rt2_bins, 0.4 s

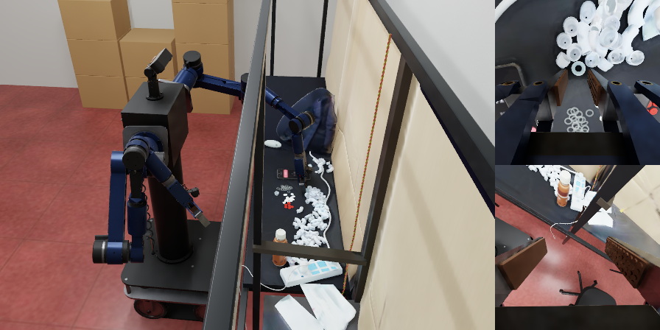R 237 -507 311, 55 0 -84, 47 -82 31, 75. L 584 87 23, 19 -2 -98, -13 -99 0, 29. Camera 491 -1559 1264, -9 82 -56, 99 10 0

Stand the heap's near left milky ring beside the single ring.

0 128 128 128 128 128 128 0 131 128 127 128 128 128 200
